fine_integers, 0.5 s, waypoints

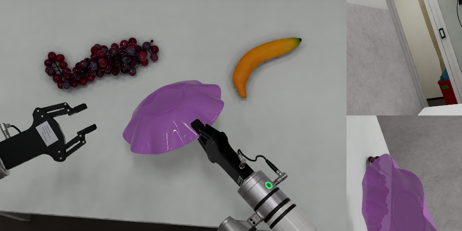R 424 4 177, 66 74 -13, 18 1 98, 4. L 372 180 302, 58 -82 -1, -78 -55 -28, 30. Camera 180 10 984, 30 5 -95, 15 -99 0
42439,391,17745,8702,19186,17702,367,37169,18000,30191,15870,-11295,18297,2951

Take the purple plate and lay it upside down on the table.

42607,618,15945,8368,19203,17400,0,37128,17933,30255,15867,-11379,18246,3016
